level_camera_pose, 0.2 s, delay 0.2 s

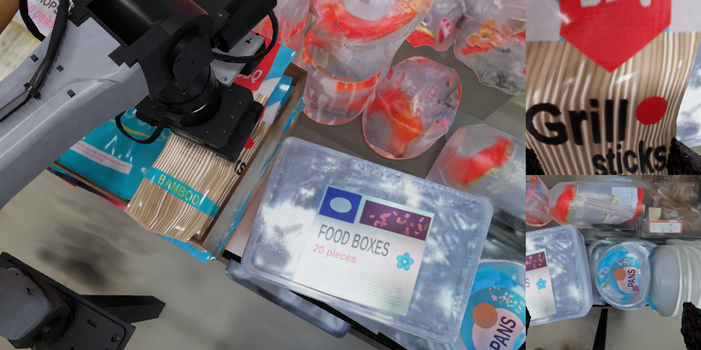R 299 476 -24, 22 88 42, 87 2 -50, 94. L -56 609 181, 11 99 -7, 88 -13 -45, 71. Camera 899, 0 98 21, 100 0 0
R575619244522588542587502450094 L486652295511599493588487455071

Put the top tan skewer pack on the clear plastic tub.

L495652289512599493588486456064
